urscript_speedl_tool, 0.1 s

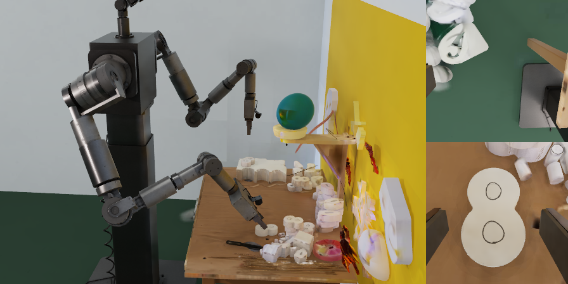R 166 848 1537, 63 77 7, 11 0 -99, 56. L 170 755 2242, 1 100 -4, -12 -4 -99, 80. Camera 896, 0 34 94, 100 0 0

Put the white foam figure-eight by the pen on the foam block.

speedl(in_tool([-0.035, 0.004, 0.061, 0.00, 0.00, 0.00]), a=5) # right
rq_move(77) # right
speedl(in_tool([0.000, 0.000, 0.000, 0.00, 0.00, 0.00]), a=5) # left
rq_move(0) # left
